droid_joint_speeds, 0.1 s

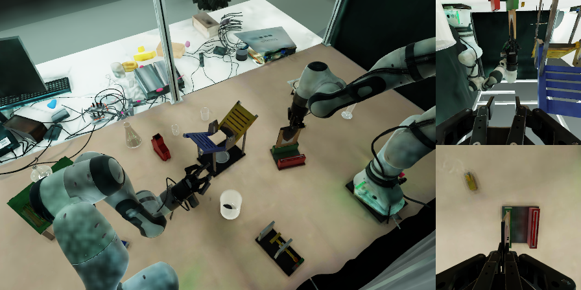R joints 18 -15 10 -154 7 142 127, 367 -325 177, 2 4 -100, -97 26 -1, 5. L joints 5 39 -23 -141 -102 81 2, 337 125 215, 2 -91 42, 100 2 0, 40. Camera -189 381 1154, 52 -29 -80, -49 -87 0

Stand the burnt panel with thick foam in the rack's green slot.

[-0.01, 0.08, 0.00, 0.00, -0.02, 0.07, 0.01, 1.00, 0.00, 0.00, 0.00, 0.00, 0.00, 0.00, 0.00, 0.55]
